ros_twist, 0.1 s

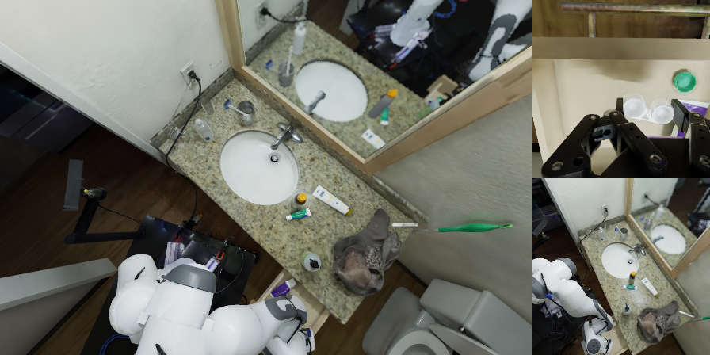R 506 -15 -55, 0 0 -100, -93 37 0, 59. Camera 293 329 1001, -8 22 -97, 94 34 0

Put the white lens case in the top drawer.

twist: {linear: {x: 0.009, y: -0.013, z: -0.070}, angular: {x: 0.00, y: 0.00, z: 0.00}}
gripper: {position: 0.019}
